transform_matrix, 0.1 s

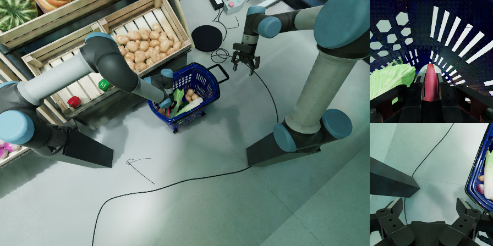R 366 -352 618, -52 1 -86, 57 75 -33, 85. L 304 81 239, -55 3 -84, 0 100 4, 17. Camera -221 -29 1475, 33 -1 -94, -1 -100 0
right matrix: -0.639 0.569 -0.518 0.366 0.659 0.752 0.013 -0.352 0.397 -0.333 -0.855 0.618; gripper: 0.085
left matrix: -0.837 0.004 -0.548 0.304 -0.018 0.999 0.035 0.081 0.547 0.039 -0.836 0.239; gripper: 0.017

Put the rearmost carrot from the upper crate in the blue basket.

right matrix: -0.639 0.569 -0.518 0.366 0.660 0.752 0.012 -0.352 0.396 -0.334 -0.855 0.618
left matrix: -0.838 0.004 -0.546 0.304 -0.017 0.999 0.033 0.082 0.546 0.037 -0.837 0.235; gripper: 0.000
